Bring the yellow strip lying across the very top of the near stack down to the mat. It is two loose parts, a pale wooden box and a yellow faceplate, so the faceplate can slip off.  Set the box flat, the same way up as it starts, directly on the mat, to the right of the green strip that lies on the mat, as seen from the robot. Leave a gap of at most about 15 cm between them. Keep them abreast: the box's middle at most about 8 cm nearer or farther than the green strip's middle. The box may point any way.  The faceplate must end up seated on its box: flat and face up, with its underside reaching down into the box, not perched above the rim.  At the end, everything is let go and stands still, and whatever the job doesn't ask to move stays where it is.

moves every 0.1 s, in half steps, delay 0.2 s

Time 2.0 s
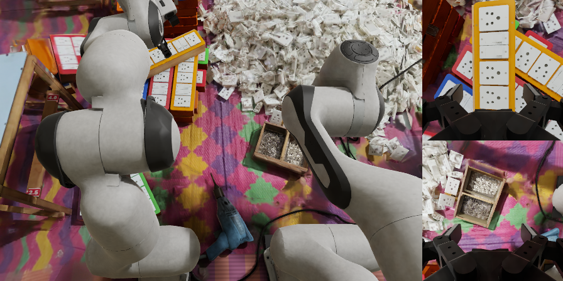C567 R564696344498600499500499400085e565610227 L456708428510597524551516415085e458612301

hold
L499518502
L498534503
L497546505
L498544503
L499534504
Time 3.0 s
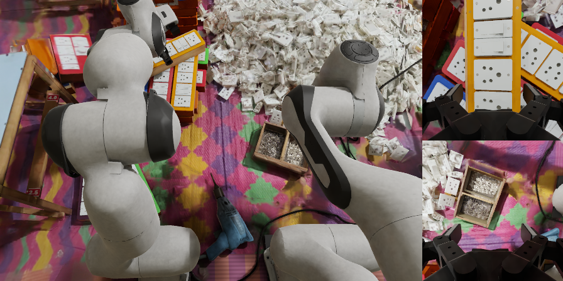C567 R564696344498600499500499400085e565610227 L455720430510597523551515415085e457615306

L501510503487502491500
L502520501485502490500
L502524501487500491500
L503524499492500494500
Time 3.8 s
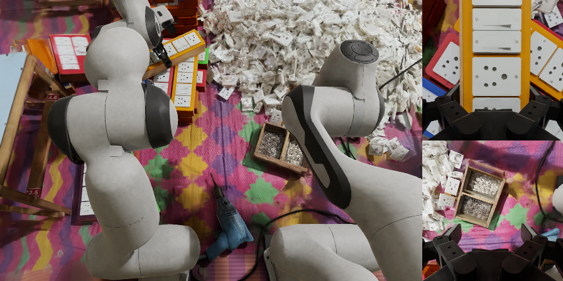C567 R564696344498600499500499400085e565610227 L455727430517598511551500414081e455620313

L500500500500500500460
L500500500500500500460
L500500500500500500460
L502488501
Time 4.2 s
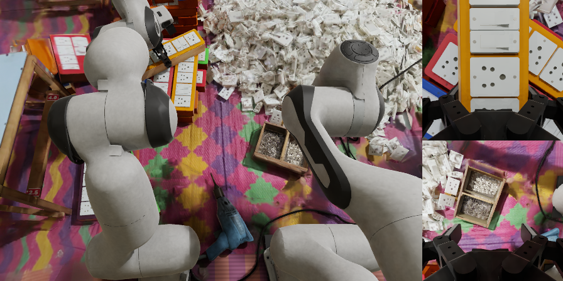C567 R564696344498600499500499400085e565610227 L455727430518598511551500414079e455620313

L500476500
L501454496
L501442488
L502452475
L503468466
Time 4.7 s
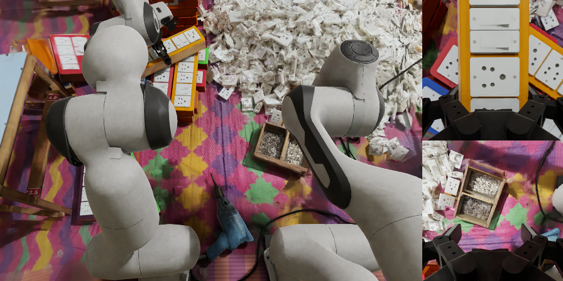C567 R564696344498600499500499400085e565610227 L455720430518598511551500414079e455618311

L502488475
L500494493
L499498504
hold
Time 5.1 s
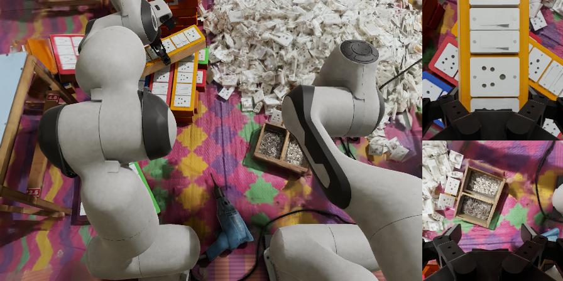C567 R564696344498600499500499400085e565610227 L456716425518598511551500414079e456615306

L499496502
hold
hold
hold
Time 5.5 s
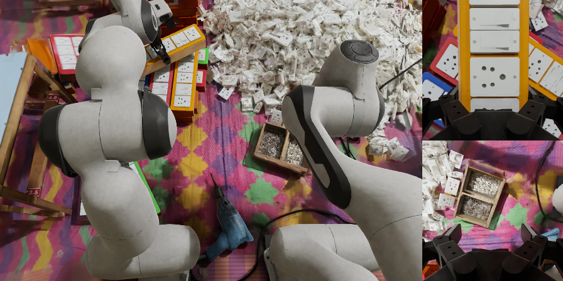C567 R564696344498600499500499400085e565610227 L455716426518598511551500414079e456615306

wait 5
L503500485
L505500467
L509498429500508500490
L511498404503516499490
L513498379501530498490
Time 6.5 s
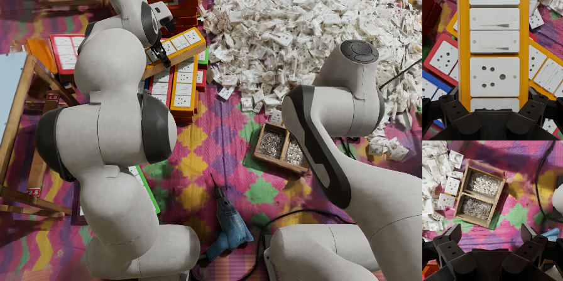C567 R564696344498600499500499400085e565610227 L456716420518598510550500414079e456612302

L514498370501542498490
L516498371501552498490
L516498374501558498490
L514498382501560498490
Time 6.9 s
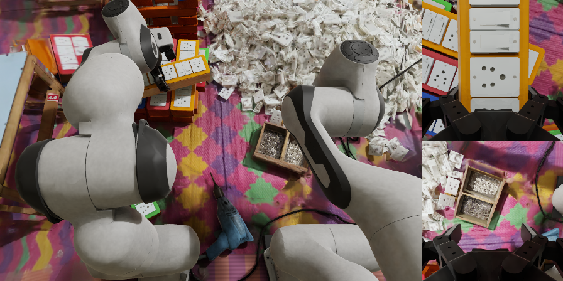C567 R564696344498600499500499400085e565610227 L459715395520598505526500404079e458605284

L512498388501560498490
L510498394501558498490
L512498392500558500490
L510500394500560500490
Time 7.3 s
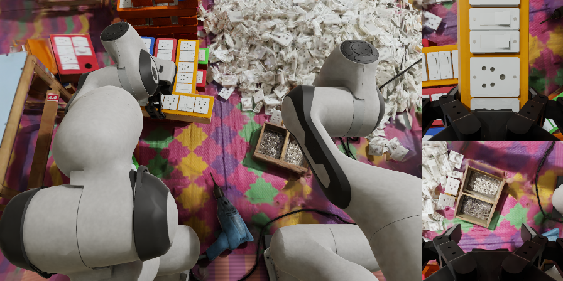C567 R564696344498600499500499400085e565610227 L462715367521598495476500403079e460602263

L512502392500560500490
L512520388501558498490
L511536385503558499490
L510574398502552501490
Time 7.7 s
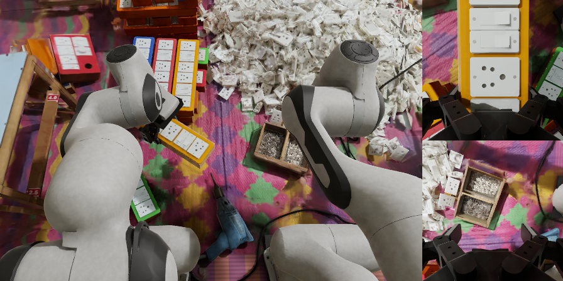C567 R564696344498600499500499400085e565610227 L465715347517598487440500420079e460603248

L507598421502546501490
L503622459501532498490
L501628484501518498490
L499620504500508500490
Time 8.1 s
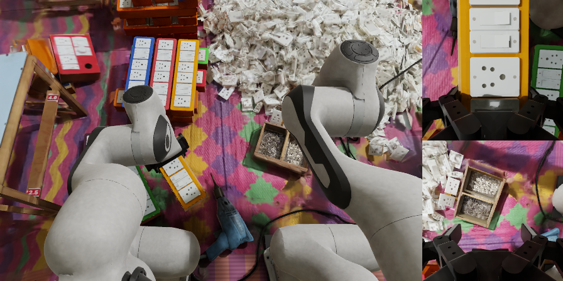C567 R564696344498600499500499400085e565610227 L467735326511598482414500449079e458605243

L502610504
L502584508
L501568506
L501542506
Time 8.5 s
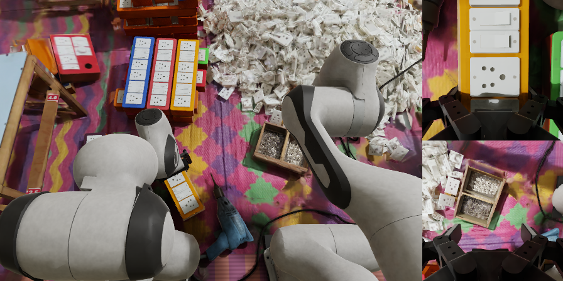C567 R564696344498600499500499400085e565610227 L466758325510598481412499452079e459602268

L502528504
L501516503
L499514502
L499510502
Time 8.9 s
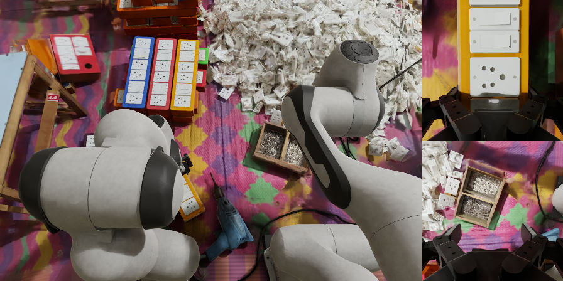C567 R564696344498600499500499400085e565610227 L467764326510598481412500452079e461604280

L501504503
hold
hold
hold
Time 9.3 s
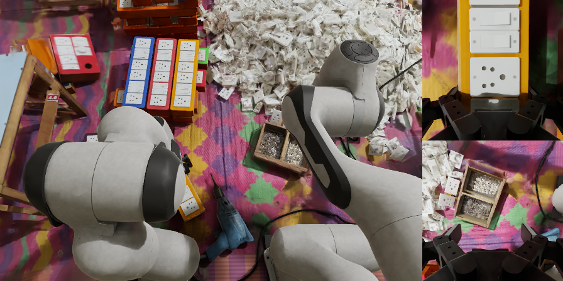C567 R564696344498600499500499400085e565610227 L467765326510598481412500452079e461604282

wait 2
L500500500500500500514
L500500500500500500506
L500498500500500500506
hold
L499488497
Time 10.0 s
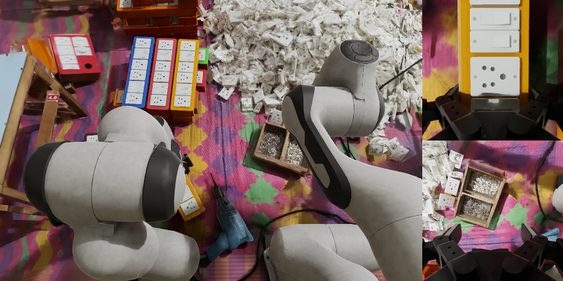C567 R564696344498600499500499400085e565610227 L467765326510598482412500452085e461604281

L499478497
L499452497
L498436496
L496410495
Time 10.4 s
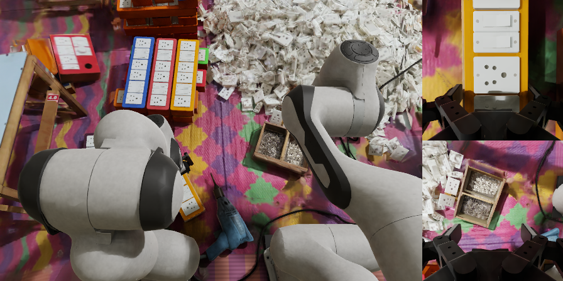C567 R564696344498600499500499400085e565610227 L467762326510598482412500452085e460603276

L497398493
L497406493
L497422493
L496454495
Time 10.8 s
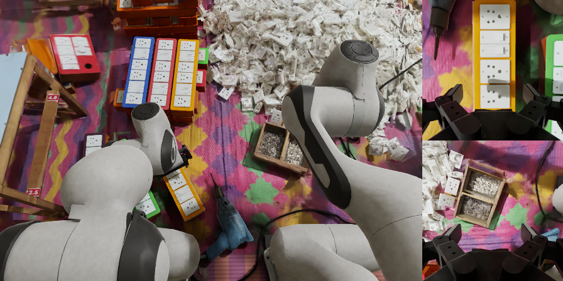C567 R564696344498600499500499400085e565610227 L467744327511598482412501452085e457602252

L495470497
L497490498
L497498498
L498500496
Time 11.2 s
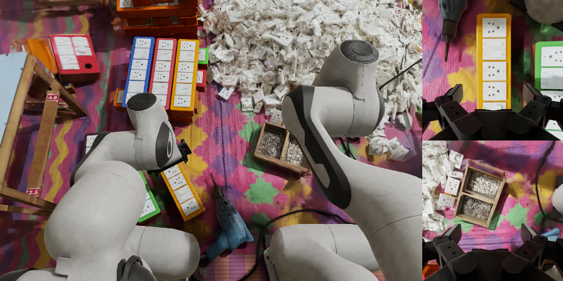C567 R564696344498600499500499400085e565610227 L467734326511598482412501452085e457605240

L498502496
L498502496
L497500498
hold
hold
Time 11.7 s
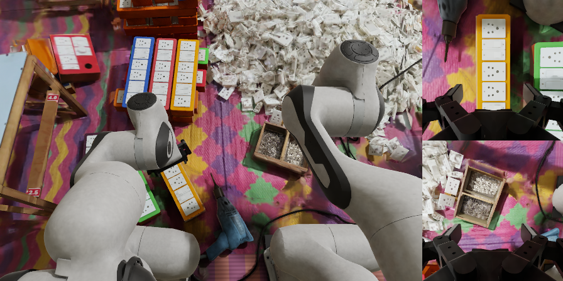C567 R564696344498600499500499400085e565610227 L467734326510598481412500452085e457605240

hold
hold
hold
hold
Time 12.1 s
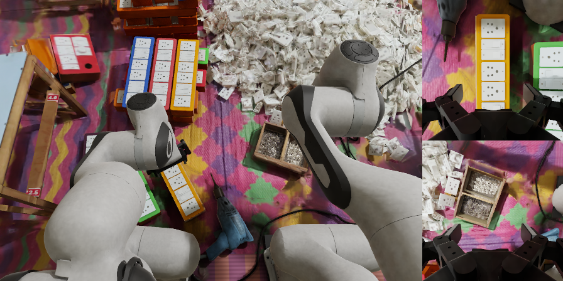C567 R564696344498600499500499400085e565610227 L467734326510598481412500452085e457605239

hold
hold
hold
hold
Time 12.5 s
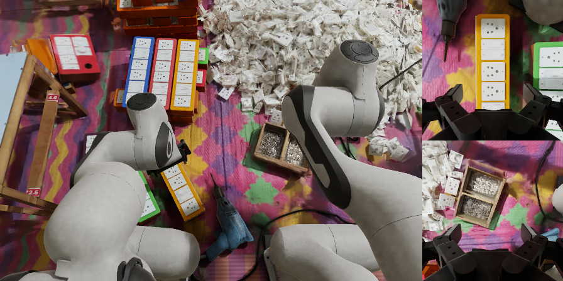C567 R564696344498600499500499400085e565610227 L467734326510598481412500452085e457605239

hold
hold
hold
hold
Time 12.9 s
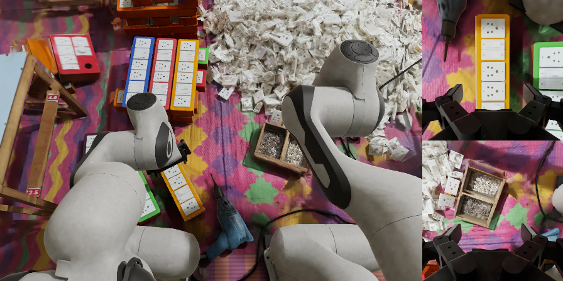C567 R564696344498600499500499400085e565610227 L467734326510598481412500452085e457605239

done
